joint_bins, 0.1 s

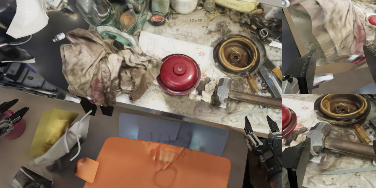R joints -95 48 60 137 54 -41 -2, 445 -272 158, 86 26 -43, 28 -96 -3, 62. L joints 137 -47 -94 -120 -75 16 43, 331 384 184, 81 -50 -32, -41 -86 31, 45. Camera 118 -8 1098, 33 7 -94, 22 -98 0

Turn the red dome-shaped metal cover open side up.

135 119 119 128 139 126 142 158 126 133 130 127 120 134 124 112
